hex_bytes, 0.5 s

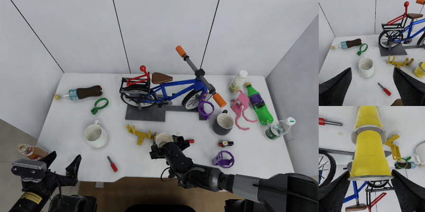R 11 690 227, -26 71 65, -94 -4 -33, 73. L -295 558 134, 13 48 87, 99 -1 -14, 74. Camera 850, -1 87 49, 100 1 0

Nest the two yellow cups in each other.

86F80286B80080080048C80080080080080080040D
